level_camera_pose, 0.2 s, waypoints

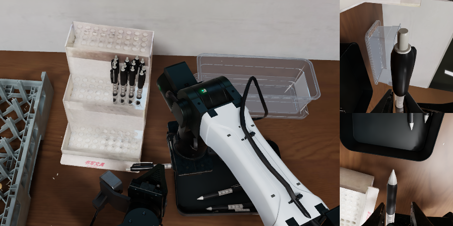R 88 692 327, -3 100 6, 19 7 -98, 23. L 45 716 321, 31 17 94, -4 -98 19, 9. Camera 879, 8 84 54, 100 -9 0
R522673332497600506519507402023 L511679330531517594496402519009

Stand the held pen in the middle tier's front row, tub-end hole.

R534673330496598520557519420034 L504676330533518593510402515000
